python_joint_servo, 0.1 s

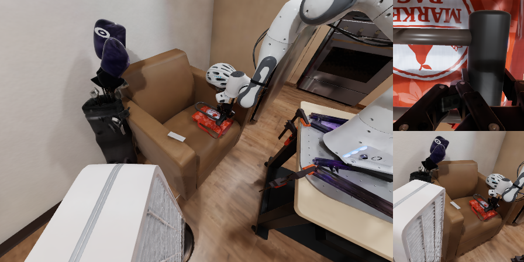R joints -26 64 4 -106 -33 174 -72, 546 -168 -136, 8 -4 -100, -99 15 -8, 41. Camera 390 549 534, 31 -57 -76, -88 -47 0
arm.servo_j([-0.448, 1.113, 0.076, -1.853, -0.567, 3.034, -1.256])
arm.gripper.move(0.041)

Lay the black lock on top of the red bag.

arm.servo_j([-0.444, 1.117, 0.073, -1.851, -0.565, 3.032, -1.251])
arm.gripper.move(0.001)
